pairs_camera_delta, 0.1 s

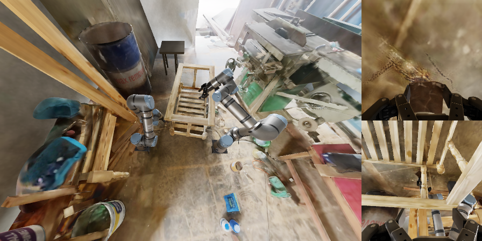R 174 -244 972, -60 38 71, -3 87 -49, 87. L -245 3 1506, 20 35 92, -60 -69 39, 62. Camera 1390, -1 -49 -87

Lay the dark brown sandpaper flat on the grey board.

R: position x=+0 y=+0 z=+0 grip=+1 | L: position x=-6 y=-17 z=-20 rotation rx=+0.1 ry=+0.3 rz=+1.4 grip=-10
